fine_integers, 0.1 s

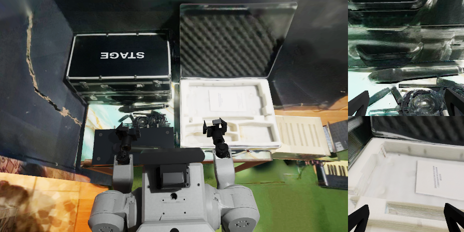R 439 -242 155, 92 7 -40, 9 -100 3, 89. L 443 241 161, 96 -8 -27, -9 -100 0, 89. Camera 51 -14 1364, 34 0 -94, -5 -100 -1
43904,-24235,15477,-25983,-1405,-17123,8928,44304,24053,16131,24599,-1063,18688,8891

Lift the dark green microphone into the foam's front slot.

42408,-19825,17065,-25213,-4496,-15711,8928,41926,25927,16541,23268,-4156,19458,8891
